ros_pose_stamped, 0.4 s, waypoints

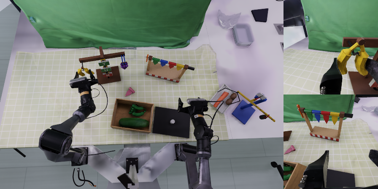R 257 -311 194, 82 0 -57, 0 -100 -1, 98. L 431 259 171, 97 18 -18, 19 -98 0, 63. Camera 22 1 1045, 30 -7 -95, -4 -100 6
right_pose: {position: {x: 0.2566, y: -0.3106, z: 0.1944}, orientation: {x: -0.885, y: 0.002, z: -0.466, w: 0.002}}
right_gripper: {position: 0.0977}
left_pose: {position: {x: 0.4309, y: 0.2591, z: 0.1712}, orientation: {x: -0.765, y: -0.073, z: -0.637, w: 0.060}}
left_gripper: {position: 0.0634}

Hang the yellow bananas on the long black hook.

right_pose: {position: {x: 0.2566, y: -0.3105, z: 0.1942}, orientation: {x: -0.885, y: 0.003, z: -0.466, w: 0.003}}
right_gripper: {position: 0.0986}
left_pose: {position: {x: 0.4386, y: 0.2613, z: 0.1662}, orientation: {x: -0.769, y: -0.073, z: -0.632, w: 0.057}}
left_gripper: {position: 0.0534}
